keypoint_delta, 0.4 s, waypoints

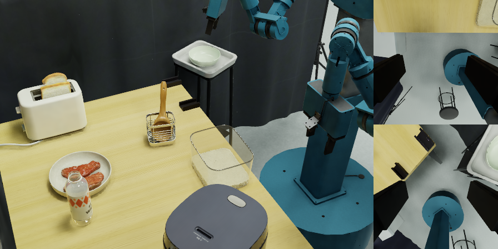R 101 925 1788, -22 97 -10, 31 17 94, 72. L 362 851 993, 0 100 2, -41 -1 91, 72. Base. Head 0 36. Camera 1170, 0 62 78, 100 0 0

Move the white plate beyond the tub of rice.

R500500500 L500500500 B519494508
